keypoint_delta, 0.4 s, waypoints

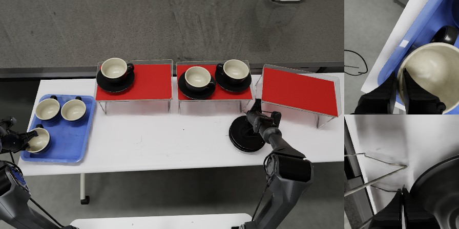R 377 887 500, 11 75 65, -13 66 -74, 0. L -549 873 327, -5 98 19, 85 -6 52, 8. Camera 936, 3 88 48, 100 -3 0

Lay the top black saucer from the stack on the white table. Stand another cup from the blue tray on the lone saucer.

R498497484500505495500505494 L500500500493500496507499504
